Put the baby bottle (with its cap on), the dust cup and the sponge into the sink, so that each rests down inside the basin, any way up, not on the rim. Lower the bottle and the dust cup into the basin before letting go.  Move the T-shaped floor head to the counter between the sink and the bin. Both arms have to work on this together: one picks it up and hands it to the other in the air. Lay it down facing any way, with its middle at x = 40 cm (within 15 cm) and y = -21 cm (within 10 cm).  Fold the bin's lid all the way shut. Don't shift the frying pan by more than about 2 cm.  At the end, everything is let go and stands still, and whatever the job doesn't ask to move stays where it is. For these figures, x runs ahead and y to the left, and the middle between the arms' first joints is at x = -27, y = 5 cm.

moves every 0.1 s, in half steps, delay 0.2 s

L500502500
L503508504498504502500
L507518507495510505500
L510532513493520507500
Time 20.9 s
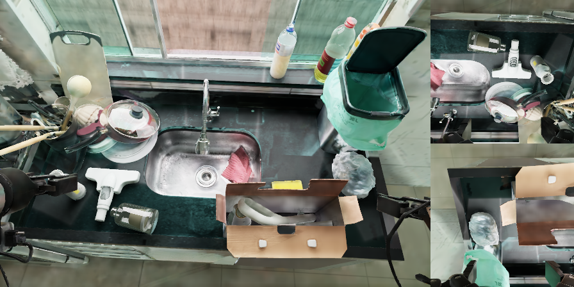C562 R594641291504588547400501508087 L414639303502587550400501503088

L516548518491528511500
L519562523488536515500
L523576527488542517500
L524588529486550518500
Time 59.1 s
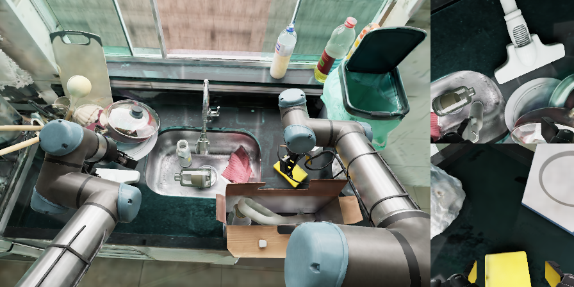C562 R574731341527590465420501441087 L426699343508595530412493546088

R515548492491486493500
R509550495495490495500
R504552497496494498500
R500552498
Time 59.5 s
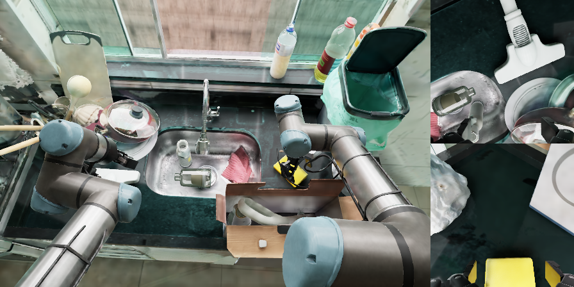C562 R576736340532587463424500435087 L426699343508595530412493546088

R500550498
R500542498
R500534498
R498522500500500500460
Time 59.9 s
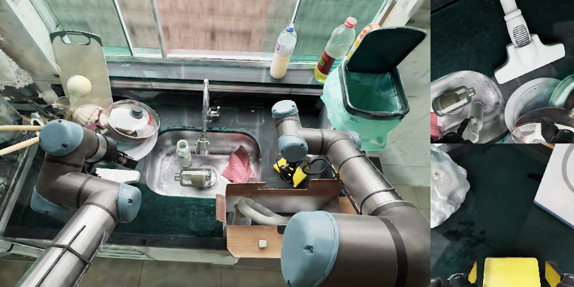C562 R577742339533587463425500434087 L426699343508595530412493546088

R498514500500500500460
R498508500500500500460
R498506500
R498504500500500500460
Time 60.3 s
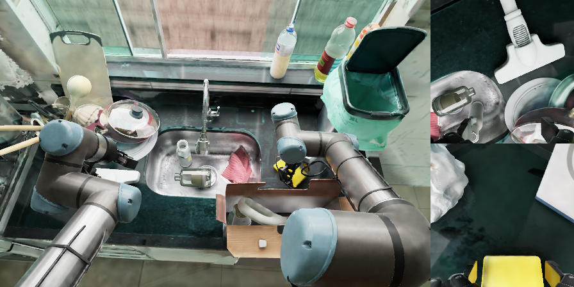C562 R577745339533587463425500434078 L426699343508595530412493546088

R498504498498500500460
R496472499498500500460
R494442499500500500460
R457410507500506502490
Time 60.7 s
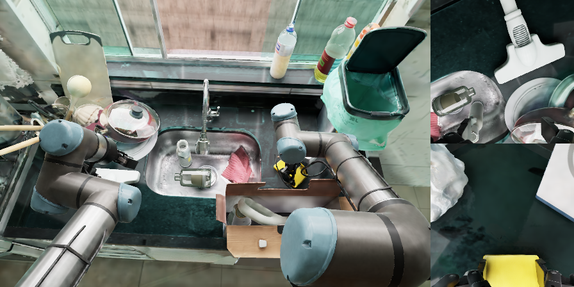C562 R577745339533587463425500434062 L426699343508595530412493546088

R421386516501512504490
R386376522501518506490
R364372525501520506490
R389400518501516506490
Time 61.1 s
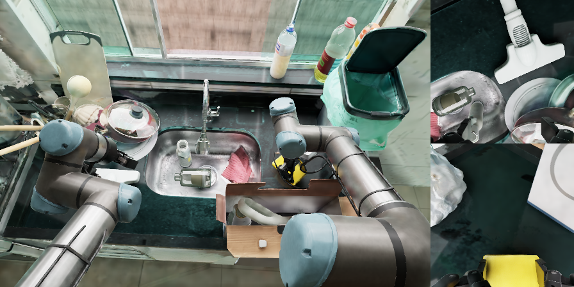C562 R572737340532587462424499435062 L426699343508595530412493546088

R383400519501516506490
R379398519501518506490
R376398520501518506490
R376400520501518506490
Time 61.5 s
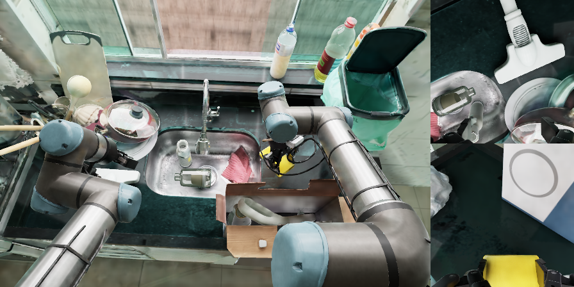C562 R558725342526588460419497441062 L426699343508595530412493546088

R407426514501514504490
R438450510502510502490
R465470506
R483484504
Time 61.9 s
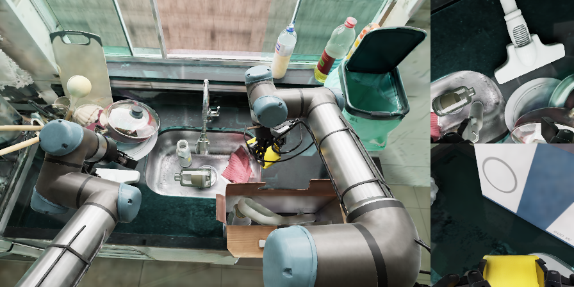C562 R544714345521588458415496447062 L426699343508595530412493546088

R492490501
R498494502
R500496502
hold
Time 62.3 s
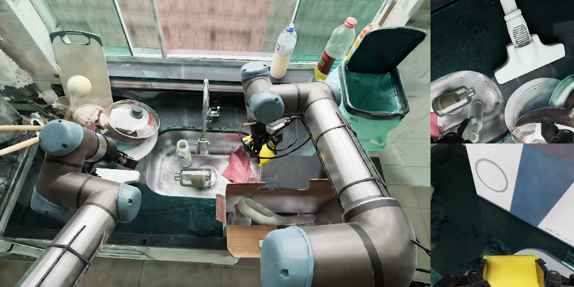C562 R541711345520589458414496449062 L426699343508595530412493546088

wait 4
R487534508500502502490
R451620524499506504490
R403730536499514506490
R407716530499512506490
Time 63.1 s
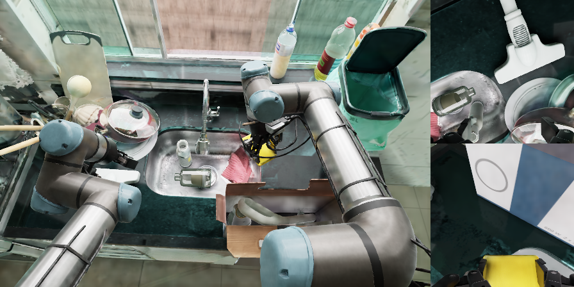C562 R540712346520589458414496449062 L426699343508595530412493546088

R380784523499518506490
R410718511499514504490
R398746497499516506490
R411718488499514504490
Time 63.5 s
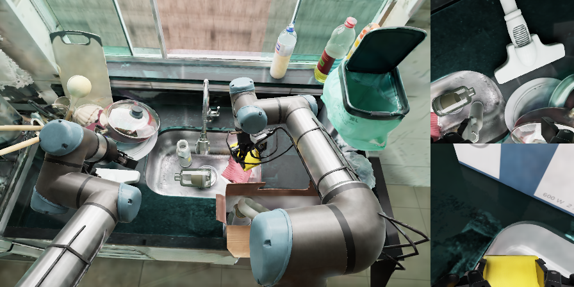C562 R529738350516589458412494454062 L426699343508595530412493546088

R433666487498510504490
R455612488498506502490
R475562491
R487532494
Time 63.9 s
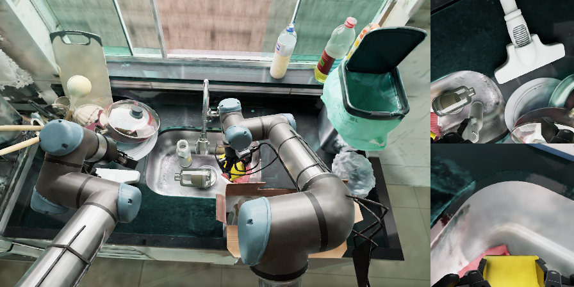C562 R519763350512589457409492459062 L426699343508595530412493546088

R492516497
R496508498
R498504500
hold
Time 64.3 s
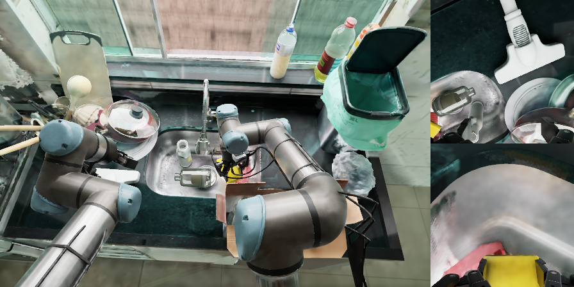C562 R517768349511589456409491460062 L426699343508595530412493546088

hold
hold
hold
R500498500500500500522
R500498500500500500522
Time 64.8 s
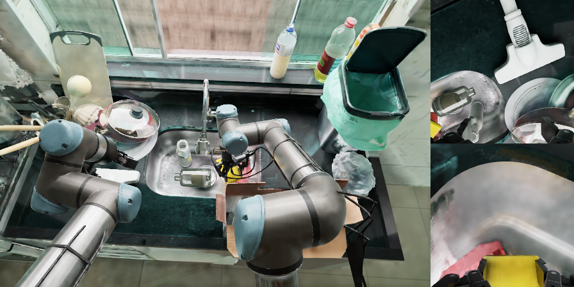C562 R516769349511589456409491460062 L426699343508595530412493546088

R500498500500500500522
R500498500500500500522
R506470501506500499516
R512444500510498499500
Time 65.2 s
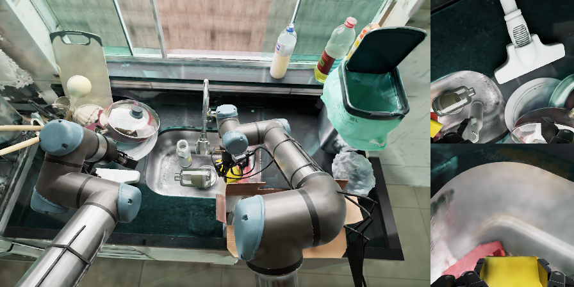C562 R516769349511589456409491460076 L426699343508595530412493546088

R522402501519496496500
R532370502525494495500
R553354515531494498500
R569346527536494503500
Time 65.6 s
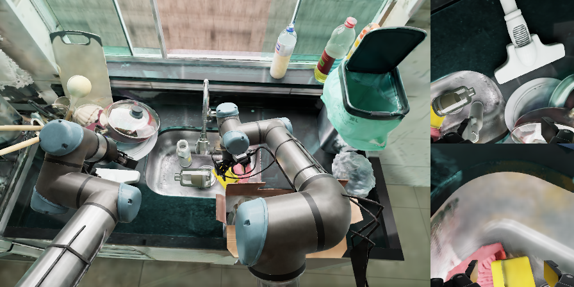C562 R517763349512591459409493459084 L426699343508595530412493546088

R591356544539496509500
R607366558543496514500
R618376570544498518500
R594410556534498515500
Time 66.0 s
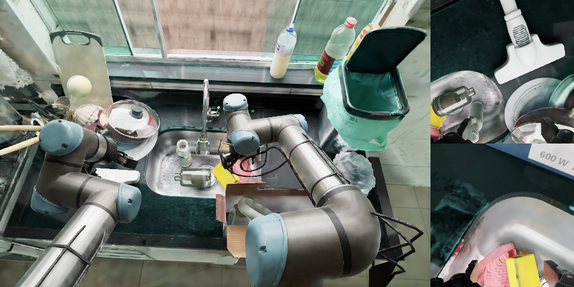C562 R523747351512595471410498456084 L426699343508595530412493546088

R597412559534500515500
R592422554530500514500
R592422556530500514500
R571442541523500511500
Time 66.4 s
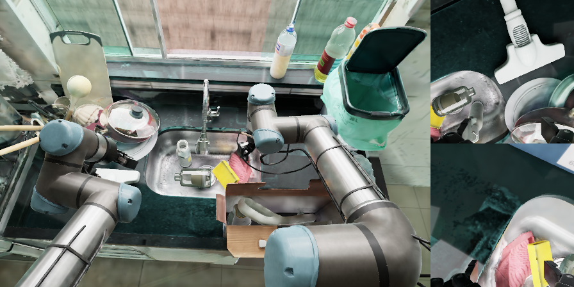C562 R537733360505599488411500455084 L426699343508595530412493546088

R549460528515500508500
R528478516509500505500
R515490508
R508496503
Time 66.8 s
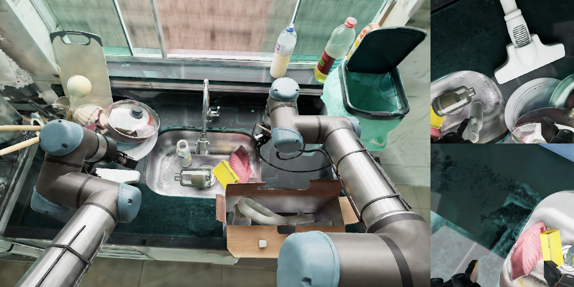C562 R546725365501600499410500455084 L426699343508595530412493546088

R504498501
hold
hold
hold
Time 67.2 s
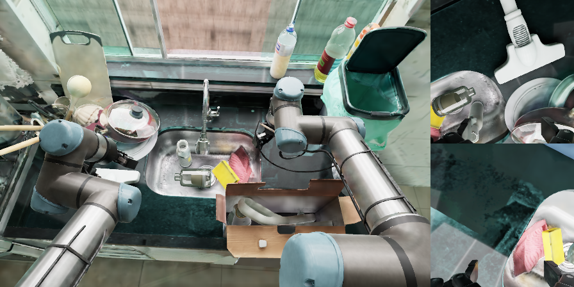C562 R547724366500600500410500455084 L426699343508595530412493546088

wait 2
L496506499
L486522496502494498500
L471546492506488497500
L454574484509480493500
L435598471513472492500
L421614457515466490500
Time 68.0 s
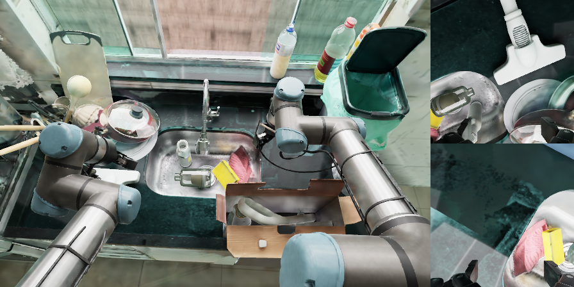C562 R547724366499600500410500455084 L424701342508594532411493545088

L411622442516462488500
L405622425518458488500
L404614413518458488500
L408600403518460488500
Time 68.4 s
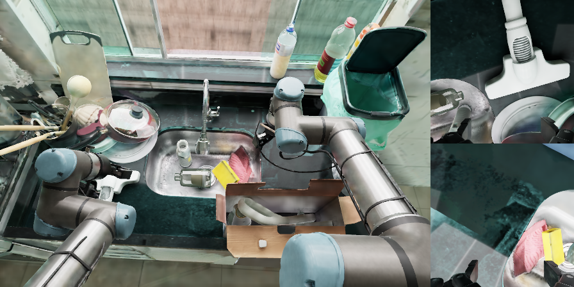C562 R547724366500600500410500455084 L416714338508592538406494532088

L418584405516464488500
L431564412513470490500
L450546431511478491500
L468528453507484495500
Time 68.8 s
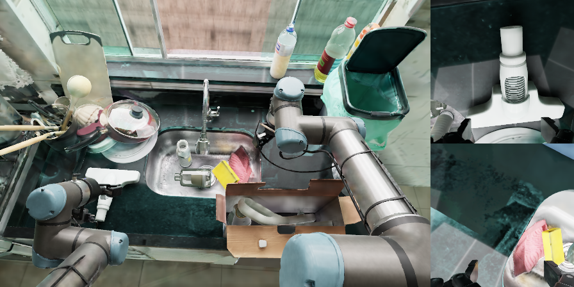C562 R547724366500600500410500455084 L405726328505589546401497516088

L482516471504490497500
L490508485
L495504491
L497502496
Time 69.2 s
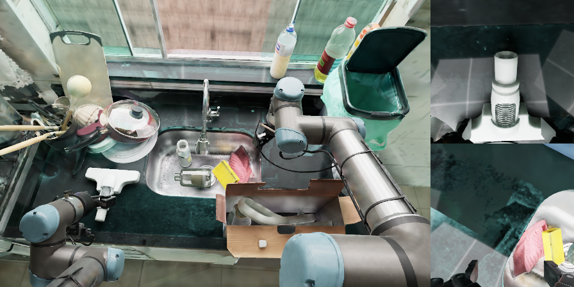C562 R547724366500600500410500455084 L400730321504587549400500508088

hold
hold
hold
hold
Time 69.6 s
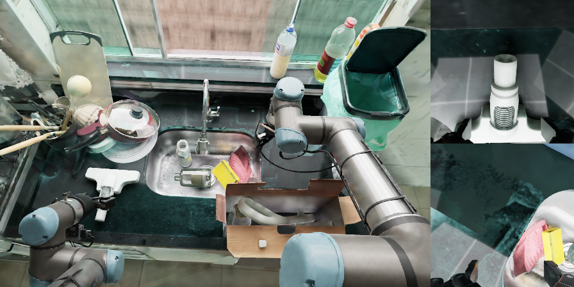C562 R547724366500600500410500455084 L400731320504587550400500507088

hold
L500512502500500502483
L500524502500498502483
L500530502500498502483
L501536504
L501540506
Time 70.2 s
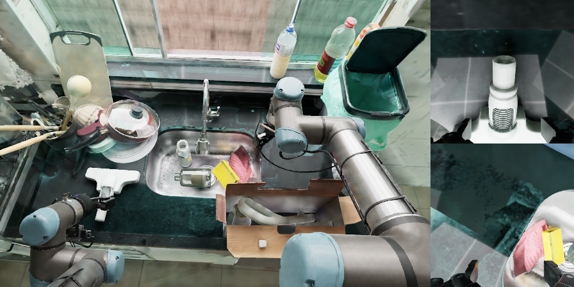C562 R547724366500600500410500455084 L399731320503587550400500507088

L503544508
L503546508
L503548510
L503538508
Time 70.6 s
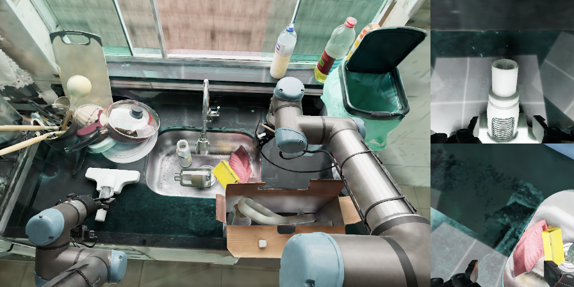C562 R547724366500600500410500455084 L399737321502587550400499506070

L503530506
L503522504
L503514504500500500460
L502508502500500500460
